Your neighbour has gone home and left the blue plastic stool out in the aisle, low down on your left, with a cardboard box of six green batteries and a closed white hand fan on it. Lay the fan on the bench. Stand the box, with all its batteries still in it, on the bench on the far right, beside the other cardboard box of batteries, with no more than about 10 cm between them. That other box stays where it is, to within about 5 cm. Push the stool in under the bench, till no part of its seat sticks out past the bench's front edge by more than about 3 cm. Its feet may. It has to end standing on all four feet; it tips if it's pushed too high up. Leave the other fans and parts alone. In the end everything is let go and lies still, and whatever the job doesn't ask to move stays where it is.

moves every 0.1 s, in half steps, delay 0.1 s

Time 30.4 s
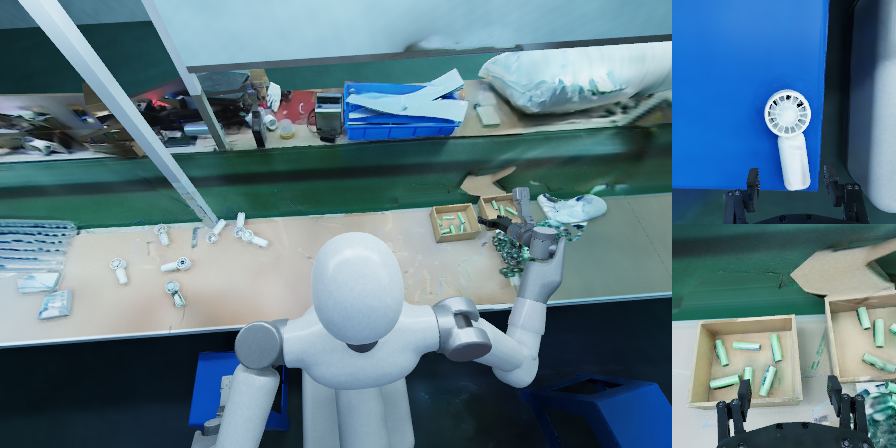C563 R632761389485569571599510511070e616737270 L401845234497597525599500512059e434710204

L503536510500490500500
L503538510500492500500
L506536506500492500500
L503534508500494500500
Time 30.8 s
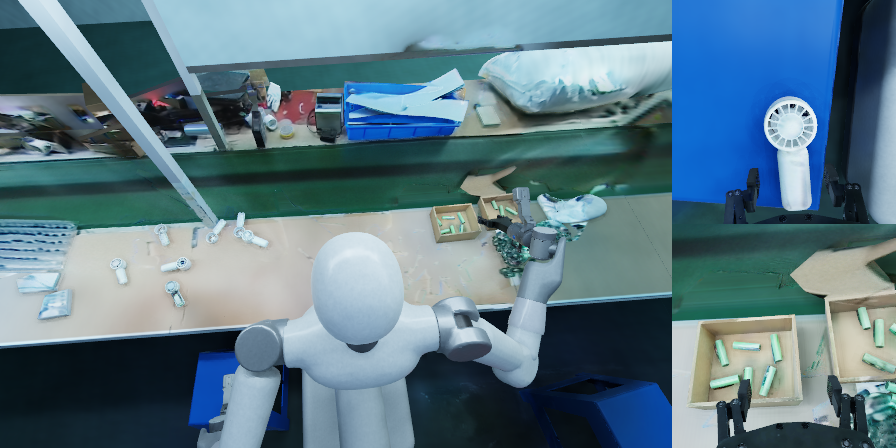C563 R632761389485569571599510511070e616737270 L401852235495597525598500518059e435716206

L502530504
L502528504
L502516502500498500460
L500506502500498500460
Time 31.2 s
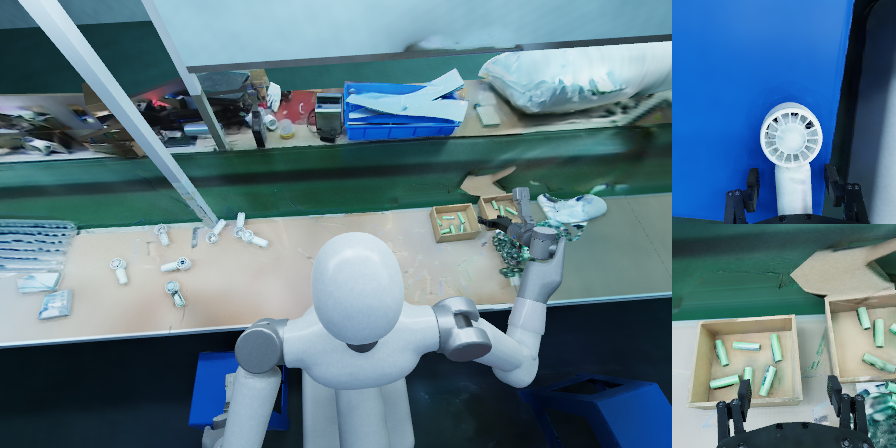C563 R632761389485569571599510511070e616737270 L401858236495597525598500520054e435721209

L500500498500500500460
L500500498500500500472
L500500498500500500472
L500500498500500500472
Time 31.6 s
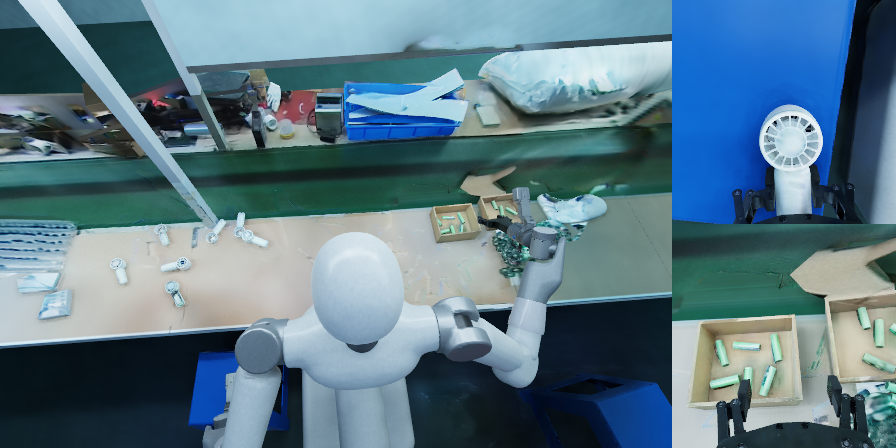C563 R632761389485569571599510511070e616737270 L401858236495597525598500520029e435721209

L496470494
L493440489
L487424481
L487424481
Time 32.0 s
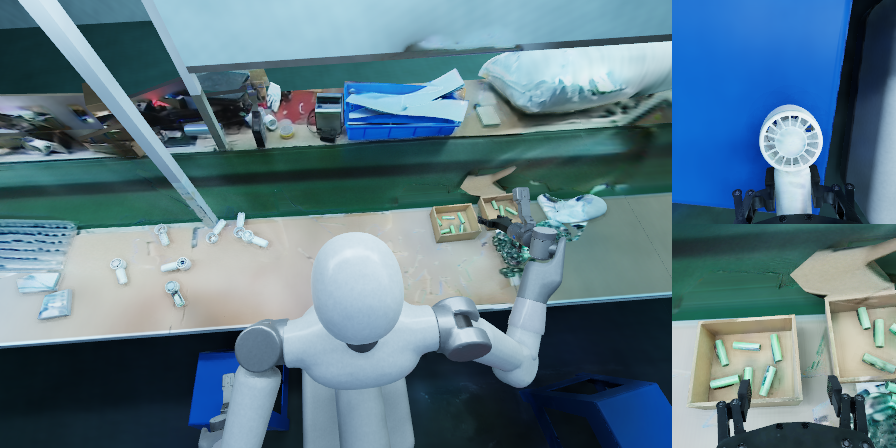C563 R632761389485569571599510511070e616737270 L400851235495597526598500521029e436716206

L493456487e515466485
L498486494e514494495
hold
L500498504
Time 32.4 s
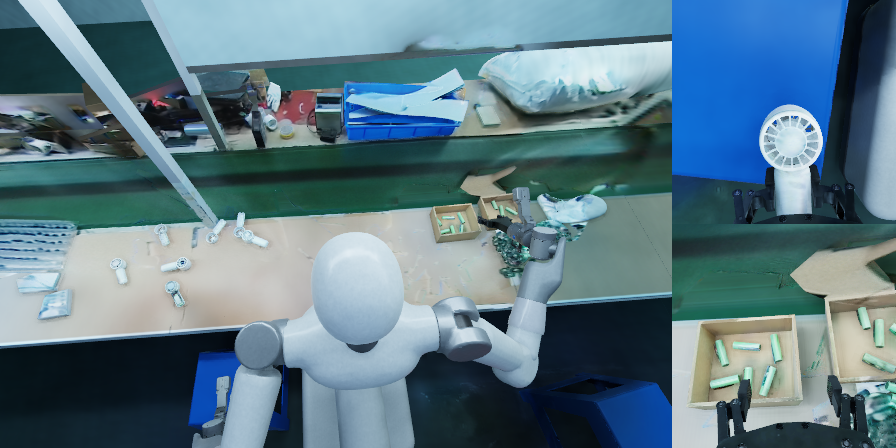C563 R632761389485569571599510511070e616737270 L399843233495597525598500521029e437709203

L500500504
hold
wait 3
L480460521
L461422539500502500490
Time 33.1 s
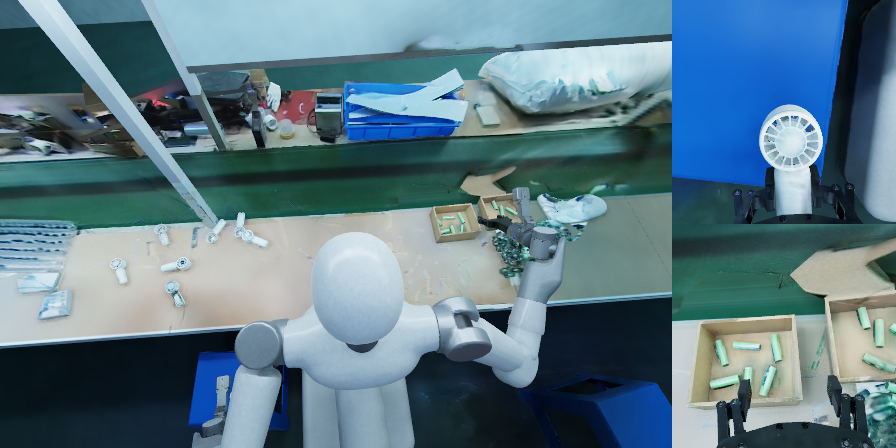C563 R632761389485569571599510511070e616737270 L399842234495597525598500521029e437708203

L448404548500506502490
L450404546e507460492
L450404548500506500490e515474493
L446404550
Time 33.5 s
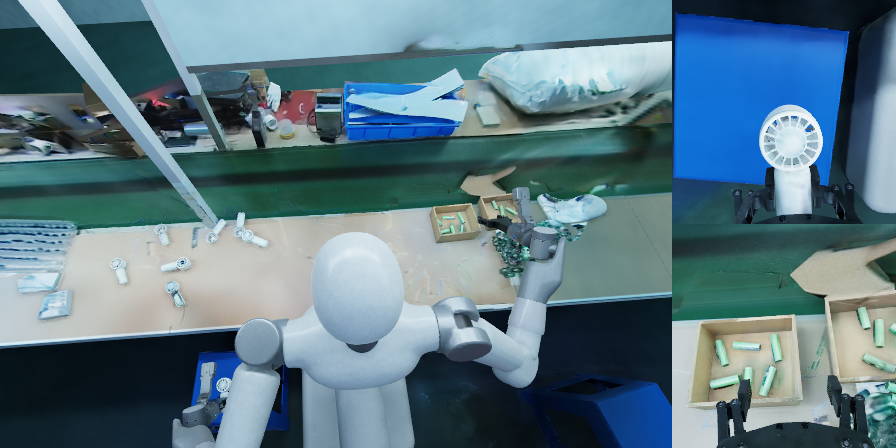C563 R632761389485569571599510511070e616737270 L390824244496597525598499518029e435699202

L448406548502504502490
L450406550e496482500
L457410559500504502490e498500500
L460414573502504502490
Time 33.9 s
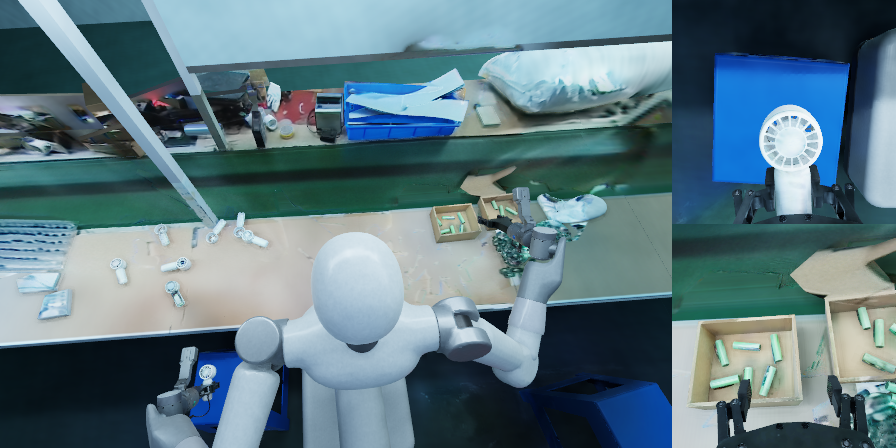C563 R632761389485569571599510511070e616737270 L381807252497597525599499516029e435694201

L476436574
L489454569500506502490e485528507
L497462566e491542507
L496474552
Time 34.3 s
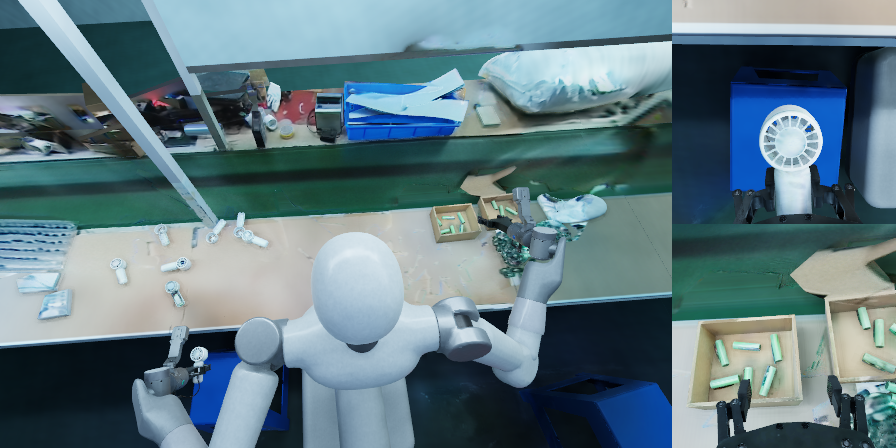C563 R632761389485569571599510511070e616737270 L376794265497597524599500514029e431696203

L500482550
L507482561e483542513
L510476577502504500490e477550518
L506484557
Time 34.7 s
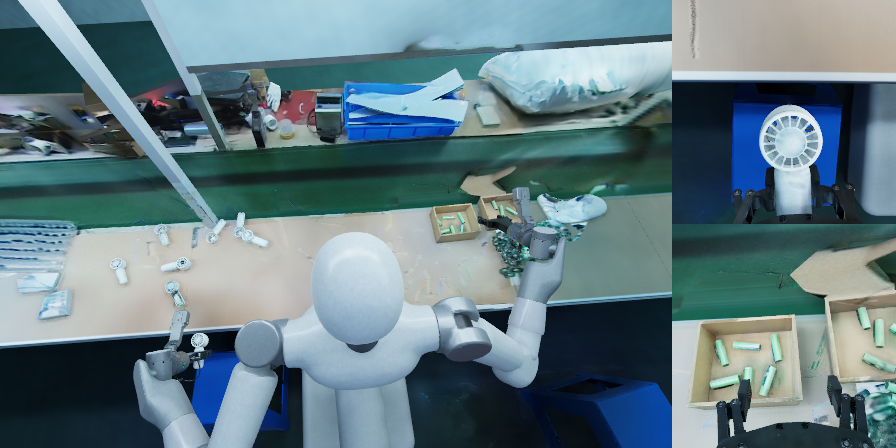C563 R632761389485569571599510511070e616737270 L376789276497597524599500514029e429702204

L506490555502504500490
L509492563
L514490579502506500490
L510494553
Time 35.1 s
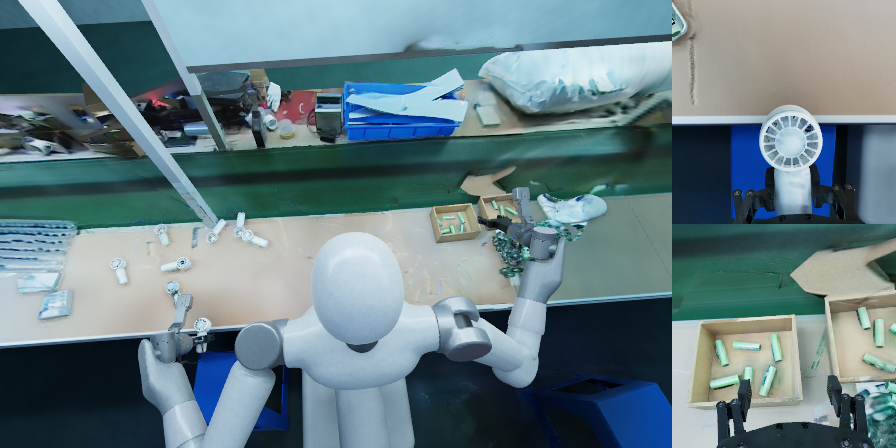C563 R632761389485569571599510511070e616737270 L378786290497597525599500512029e422709209

L510500553
L511508563
L514508577502504500490
L510506553
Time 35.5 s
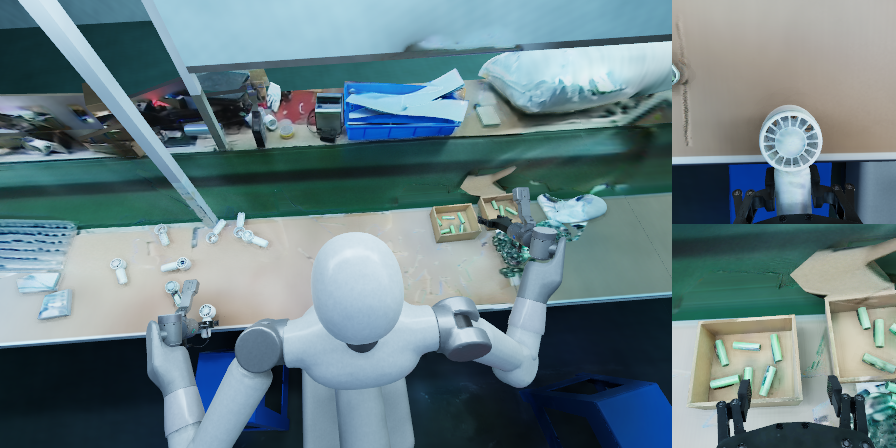C563 R632761389485569571599510511070e616737270 L379787302497597525599500510029e415714215

L510510551
L512520559500502500490
L513522567
L509516543
